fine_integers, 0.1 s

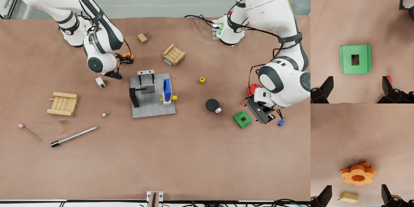R 200 -182 60, -63 17 -76, -27 -96 0, 88. L 572 522 87, 0 -3 -100, -88 -47 2, 89. Camera 827 30 932, -34 -2 -94, 0 100 -2
20045,-18164,6017,-28365,3834,10453,8823,57232,52204,8690,26717,-16042,194,8880

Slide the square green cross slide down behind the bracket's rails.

20056,-18189,6016,-28365,3836,10448,8876,58133,52557,6897,27085,-15886,-37,8880
